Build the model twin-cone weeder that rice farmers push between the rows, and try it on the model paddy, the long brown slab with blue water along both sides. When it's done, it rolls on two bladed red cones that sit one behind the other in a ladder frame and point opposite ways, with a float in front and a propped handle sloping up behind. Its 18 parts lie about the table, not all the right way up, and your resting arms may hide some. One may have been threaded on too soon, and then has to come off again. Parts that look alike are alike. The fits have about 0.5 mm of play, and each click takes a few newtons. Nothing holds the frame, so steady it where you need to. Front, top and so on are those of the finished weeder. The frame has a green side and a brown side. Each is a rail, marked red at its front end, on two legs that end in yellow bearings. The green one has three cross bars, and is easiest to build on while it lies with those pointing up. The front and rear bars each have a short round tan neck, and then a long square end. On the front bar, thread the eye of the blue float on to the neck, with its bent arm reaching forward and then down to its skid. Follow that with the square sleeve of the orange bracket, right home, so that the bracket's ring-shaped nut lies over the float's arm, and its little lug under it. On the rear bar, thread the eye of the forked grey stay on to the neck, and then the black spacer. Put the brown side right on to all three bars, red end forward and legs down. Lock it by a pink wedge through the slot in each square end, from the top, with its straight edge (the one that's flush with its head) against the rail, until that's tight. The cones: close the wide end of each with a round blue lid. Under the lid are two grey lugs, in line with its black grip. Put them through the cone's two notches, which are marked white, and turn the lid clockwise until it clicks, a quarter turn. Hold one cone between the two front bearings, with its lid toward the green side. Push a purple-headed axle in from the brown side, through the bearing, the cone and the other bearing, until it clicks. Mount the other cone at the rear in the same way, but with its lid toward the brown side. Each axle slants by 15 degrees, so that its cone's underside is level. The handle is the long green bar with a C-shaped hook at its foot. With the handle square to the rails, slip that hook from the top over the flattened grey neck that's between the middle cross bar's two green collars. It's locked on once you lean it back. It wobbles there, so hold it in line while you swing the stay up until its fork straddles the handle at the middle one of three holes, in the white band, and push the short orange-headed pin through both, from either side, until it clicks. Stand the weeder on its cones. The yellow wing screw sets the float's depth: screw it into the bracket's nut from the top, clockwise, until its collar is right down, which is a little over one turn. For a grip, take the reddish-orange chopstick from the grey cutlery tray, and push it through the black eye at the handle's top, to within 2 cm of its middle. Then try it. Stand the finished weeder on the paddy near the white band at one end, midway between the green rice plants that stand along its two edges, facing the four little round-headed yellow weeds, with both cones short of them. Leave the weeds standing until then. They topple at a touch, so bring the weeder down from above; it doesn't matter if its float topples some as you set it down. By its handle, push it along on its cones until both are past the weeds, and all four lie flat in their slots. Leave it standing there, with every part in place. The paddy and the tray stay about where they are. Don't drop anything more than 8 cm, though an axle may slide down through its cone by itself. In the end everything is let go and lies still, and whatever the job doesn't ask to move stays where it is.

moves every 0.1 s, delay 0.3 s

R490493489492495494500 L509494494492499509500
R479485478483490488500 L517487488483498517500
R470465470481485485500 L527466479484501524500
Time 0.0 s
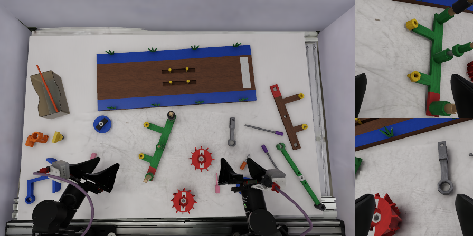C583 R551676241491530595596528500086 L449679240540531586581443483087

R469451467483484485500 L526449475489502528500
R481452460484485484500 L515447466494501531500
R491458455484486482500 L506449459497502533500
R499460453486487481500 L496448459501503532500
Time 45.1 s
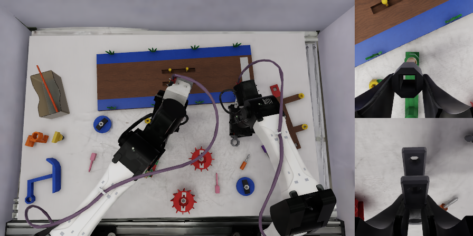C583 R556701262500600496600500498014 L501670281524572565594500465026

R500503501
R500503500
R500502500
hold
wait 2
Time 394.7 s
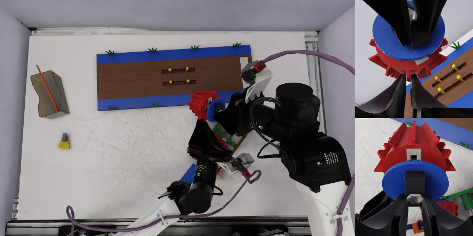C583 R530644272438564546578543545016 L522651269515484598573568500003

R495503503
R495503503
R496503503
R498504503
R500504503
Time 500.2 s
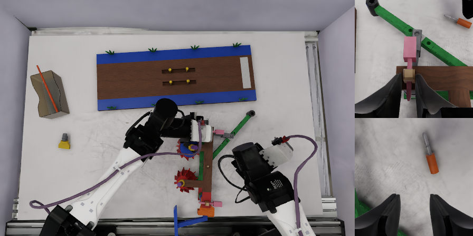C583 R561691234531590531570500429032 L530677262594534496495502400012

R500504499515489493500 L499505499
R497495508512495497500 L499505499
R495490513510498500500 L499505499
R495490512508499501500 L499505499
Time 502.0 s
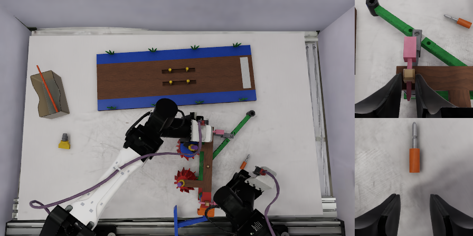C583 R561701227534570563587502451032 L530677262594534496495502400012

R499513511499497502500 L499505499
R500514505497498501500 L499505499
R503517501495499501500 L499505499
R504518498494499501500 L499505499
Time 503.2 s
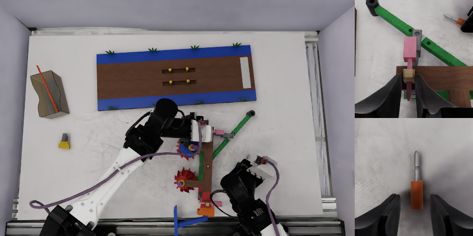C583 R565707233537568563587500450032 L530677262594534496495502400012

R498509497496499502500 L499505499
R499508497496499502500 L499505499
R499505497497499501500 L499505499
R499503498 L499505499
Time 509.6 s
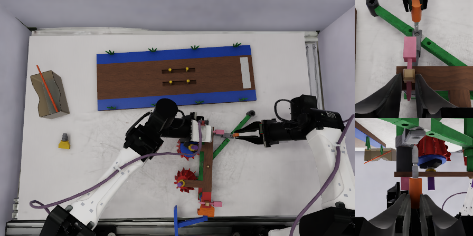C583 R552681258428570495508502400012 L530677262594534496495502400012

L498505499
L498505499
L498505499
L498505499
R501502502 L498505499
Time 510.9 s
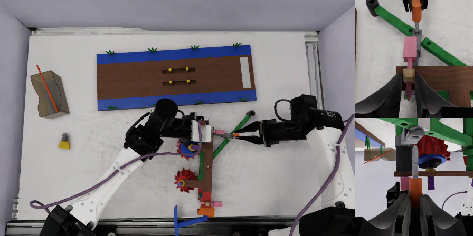C583 R552681259428570495508502400012 L530677262594534496495502400012

R500508495 L498505499
R500507496 L498505499
R500505497 L498505499
R500505497 L498505499
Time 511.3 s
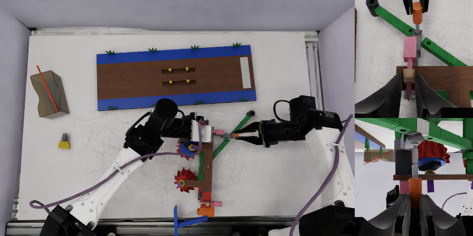C583 R552683258428569494508501400012 L530677262594534496495502400012

R500504497 L498505499
R500504497 L499505499
R500503498 L498505499
R500501498 L498505499
L498505499
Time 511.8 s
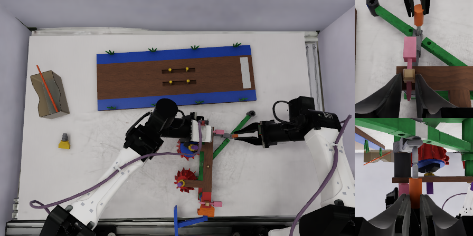C583 R552684258428569495508501400012 L530677262594534496495502400012

L498505499
R500498500 L498505499
R500498500 L498505499
R500498499 L498505499
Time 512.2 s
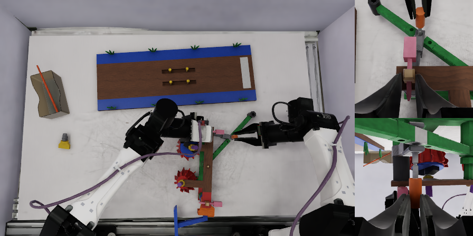C583 R552685257428569494508501400012 L530677262594534496495502400012

R500498500 L498505499
R500498500 L499505499
R500498500 L498505499
L498505499
L498505499
L498505499
L498505499
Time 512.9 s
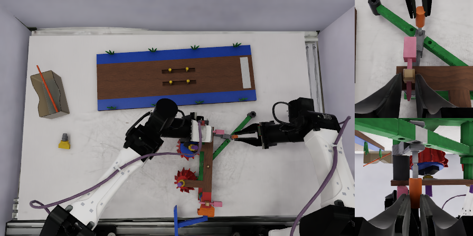C583 R552684257429570495508502400012 L530677262594534496495502400012

L498505499
L498505499
R500502500 L498505499
R500504500 L498505499498499501490
R499506500 L498505499
R498509500 L498505499498499501490
R499512499 L498505499
R500513499500499499490 L498504499
R501512499 L498505499
R501512499 L498505499
R501515499 L498505499
R501515499 L498505499
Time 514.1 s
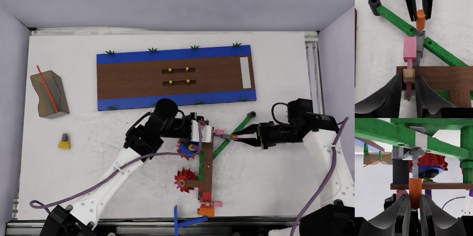C583 R552686257429570496508502400012 L530677262594534496495502400012

R501516499498500498490 L498505499
R501518499 L498505499
R501518499 L498505499
R502519499 L498505499498499502490
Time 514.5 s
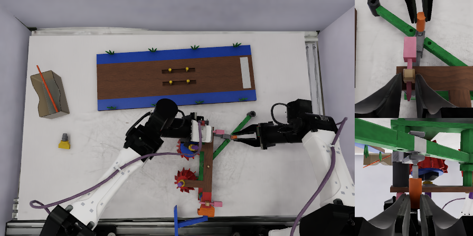C583 R552687257429570496508503400012 L530677262594534496495502400012

R501520498497499498490 L498505499498499502490
R501520498497499498490 L498505499498499502490
R502522497496499498490 L498505499497499502490
R502524496495499497490 L498504499497499502490
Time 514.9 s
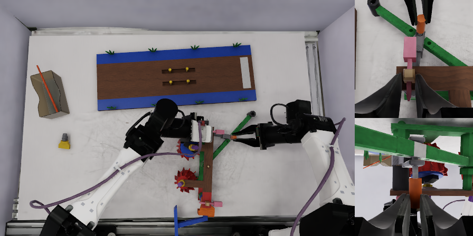C583 R552689257429570497508504400012 L530677262594534496495502400012

R502523496495499498490 L498505499497499502490
R502522497495499498490 L498504499498499502490
R502522497495499498490 L498505499498499502490
R502522497495499498490 L498505499497499502490
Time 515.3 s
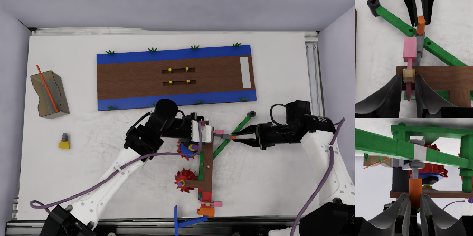C583 R552689257429570497508504400012 L530677262594534496495502400012

R502522497495499498490 L498505499497499502490
R502522497495499498490 L498505499497499502490
R502521497495499498490 L498504499498499502490
R500500500500500500490 L497505499497499502490
R500500500 L496504499497499502490
L496505499497499502490
L496505499497499502490
R500500500500500502490 L496505499497499502490
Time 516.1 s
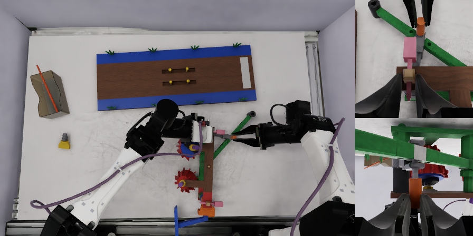C583 R552689257428570497508503400012 L531677262594533496495503400012

R501499500501500504490 L496505499497499502490
R502499500501500505490 L496505499497499502490
R501500499501499506490 L496505499497499502490
R501501499500500506490 L496505499497499502490
R501503500500500506490 L496505499497499502490
R501505500500500505490 L496505499497499502490
R501508501500500504490 L496505499497499502490
R501510501500500504490 L496505499497499502490
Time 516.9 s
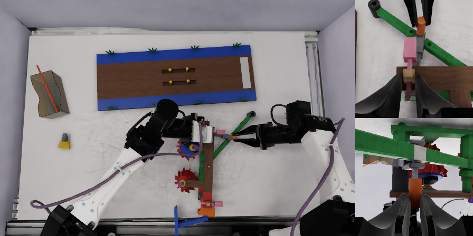C583 R552689257427568497508505400012 L531677262594533496495503400012

R501512501 L496505499497499502490
R501514500 L496505499497499502490
R501516499499500501490 L496504499497499502490
R501515499 L496505499497499502490
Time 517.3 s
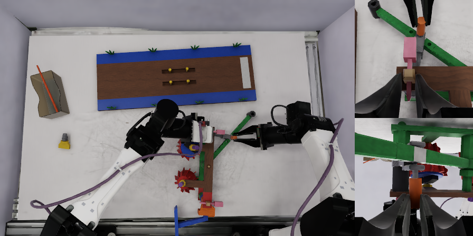C583 R552690257425566497508505400012 L531677262594533496495503400012

R501513500 L496505499497499502490
R501513500 L496505499497499502490
R501513500 L496504499497499502490
R501513500 L496504499497499502490
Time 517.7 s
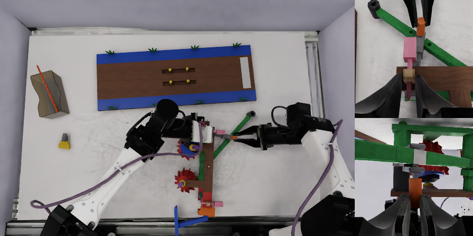C583 R552691257423564498507505400012 L531677262594533496495503400012

R502513500 L496504499497499502490
R502513500 L496505499497499502490
R502513500 L496504499497499502490
R502516501 L496505499497499502490
R502518501 L496505499497499502490
R503521501 L496505499497499502490
R503523502 L496505499497499502490
R503525501 L496505499497499502490
R503526500499498497490 L496505499497499502490
R503526500500498497490 L495505499497499502490
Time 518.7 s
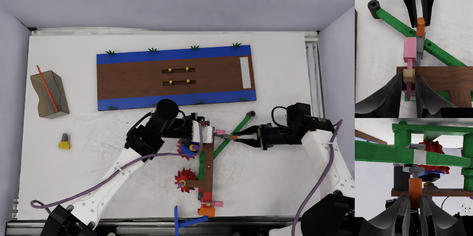C583 R553691257422563498506504400012 L531677262594533496495503400012

R503525500500497496490 L495505499497499502490
R503524500500497496490 L495505499496499502490
R503523499500497495490 L495505499496500502490
R504521499500497495490 L494505499496500502490
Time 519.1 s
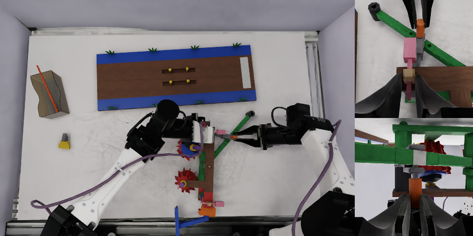C583 R553692257421561499505504400012 L531677262594533497495503400012

R504521499500497495490 L494505499496499502490
R504521499500497495490 L494504499496499502490
R504521499500497495490 L494505499496500502490
R503522499499497495490 L493505500496499502490
R502524499498497495490 L491505501496499502490
R502525500498497495490 L491505501496499502490
R502527500497497495490 L490505500496499502490
R502529500497497495490 L491505499496499502490
R502528500499497494490 L490505499496499502490
R502527500499496493490 L490505499496499502490
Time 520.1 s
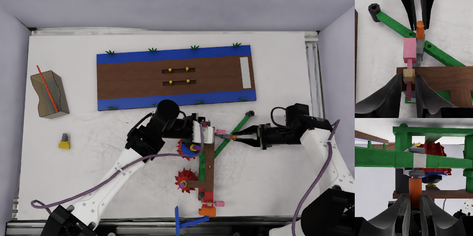C583 R552693257420560498505503400012 L531677262594533497495504400012

R502527499499496493490 L490505498496499502490
R502527499498496493490 L490505498496500502490
R502527499498496493490 L490505498496499502490
R502526499498496493490 L490504499496499502490
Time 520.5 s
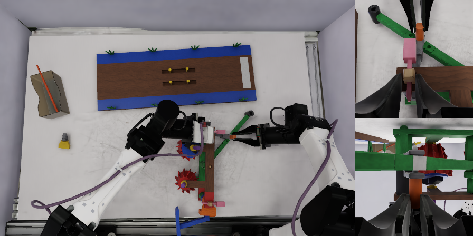C583 R552693257420560498504502400012 L532677262594533497495504400012

R502526498499496493490 L490505499496499502490
R502526498499496493490 L490504499496499502490
R502526498499496493490 L490505499496499502490
R501522498498497492490 L490505499496499502490
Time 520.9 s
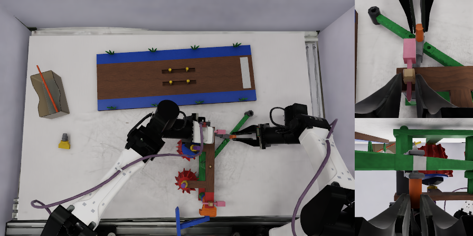C583 R552693257420559498504502400012 L532677262594533497495504400012

R501519499498497492490 L490504499496499503490
R500515499498498492490 L490504499496499503490
R499512499498498491490 L490504499496499503490
R498509499499498491490 L490502500496499502490
R497505500500498490490 L490502500496499502490
R498505500500498491490 L490502500496499502490
R497503500500498491490 L490501500496499502490
R497500500500499492490 L490501500497499502490
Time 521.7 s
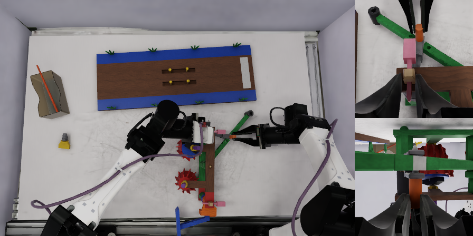C583 R552693257420560498504501400012 L532677262594533497495504400012

R496499500501499493490 L490501500497499502490
R496496500501499493490 L490501500497499502490
R495494500502499494490 L490501500496499502490
R495493500502499495490 L490501500496499502490
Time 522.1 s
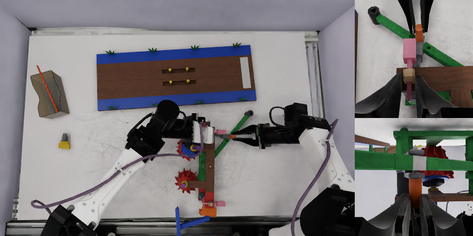C583 R552693257422563498504501400012 L532677262594533497495504400012

R495494500502499495490 L491501500497499502490
R495495500502499496490 L490501500497499502490
R495495500502499497490 L491501500497499502490
R496495500502499497490 L491501500496499502490
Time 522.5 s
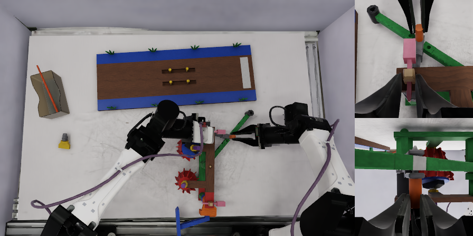C583 R552693257424565498504501400012 L532677262594533497495504400012

R496495500502499498490 L491501500497499502490
R496495500 L491501500497499502490
R496496500 L491501500497499502490
R497498500 L491501500497499502490
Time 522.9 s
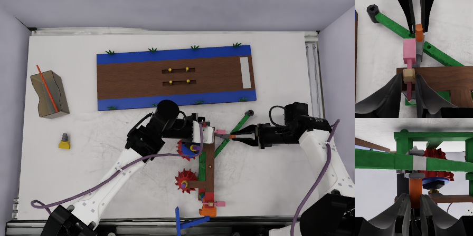C583 R552692257426567498504501400012 L531677262594533497495503400012

R497499500 L491501500497499502490
R497499500 L492501500497499502490
R498499500 L492501500497499502490
R499499500500500501514 L492501500497499502490
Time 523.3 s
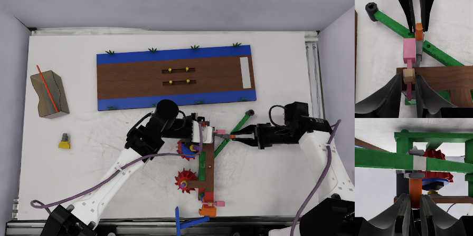C583 R552692257427568498504502400012 L531677262594533496495503400012

R501499501500500501507 L492501500497499502490
R501499501500500502517 L492501500497499502490
R503496501500501503508 L492501500497499502490
R504495502500502504508 L492501500497499502490
R504495502499502504500 L492501500497499502490
R504495502499502504500 L492501500497499502490
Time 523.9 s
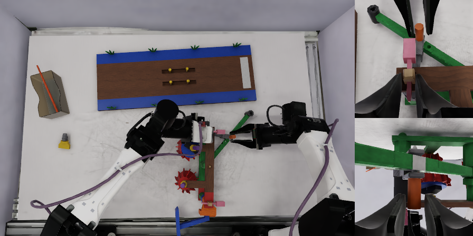C583 R551693257429570497506502400028 L531677262594533496495503400012

R504495502499502504500 L492501500497499502490
R507486499498501504500 L491500500497499502490
R509478497498500504500 L491500500497499502490
R512474496497500504500 L491500500497499502490
R511474496498500504500 L490500500497499502490
R507480495498500504500 L490500500497499502490
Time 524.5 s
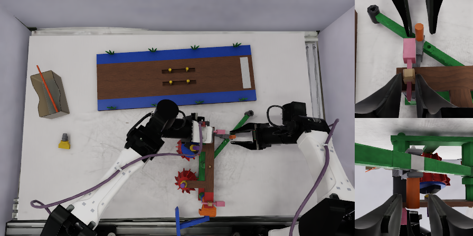C583 R552691256428570496506501400029 L531677262594533496495503400012

R506482497499500503500 L490500500497499502490
R506483501 L490500500497499502490
R507483504502501502500 L490500500497499502490
R508484505502502502500 L490499500497499502490
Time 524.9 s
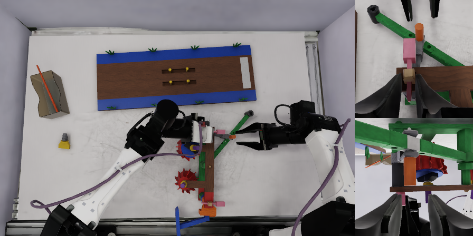C583 R554687255428569494507499400029 L531677262594533496495503400012

R508486504502502502500 L489499500497499502490
R508485505502502502500 L489499500497499502490
R506486505503501502500 L489499500497499502490
R504488504 L489499500497499502490
